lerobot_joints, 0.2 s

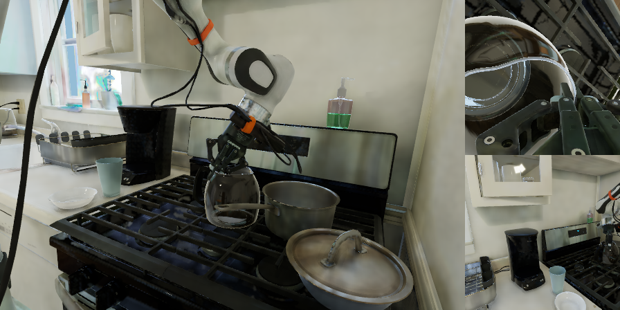R joints -4 16 -17 -112 18 98 -67, 466 -102 187, -34 39 -85, -53 67 52, 5. Camera -85 -459 389, 86 46 -21, 48 -87 4
{"j1.pos": -3.8, "j2.pos": 16.0, "j3.pos": -17.3, "j4.pos": -111.7, "j5.pos": 18.3, "j6.pos": 98.3, "j7.pos": -67.0, "grip.pos": 6}

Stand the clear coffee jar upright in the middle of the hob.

{"j1.pos": -3.8, "j2.pos": 15.1, "j3.pos": -17.4, "j4.pos": -113.7, "j5.pos": 18.9, "j6.pos": 100.3, "j7.pos": -67.6, "grip.pos": 0}
